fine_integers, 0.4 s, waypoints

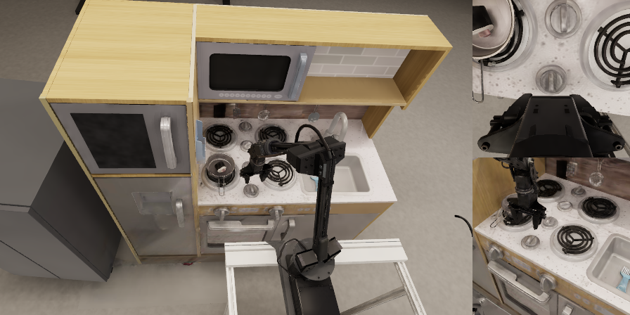R 288 94 150, -1 0 -100, 14 -99 0, 41. Camera -194 257 940, 58 -11 -81, -9 -99 8
28767,9393,15026,-31300,-2185,224,4086

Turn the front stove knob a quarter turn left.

28703,9361,15280,-31352,-2191,166,4163
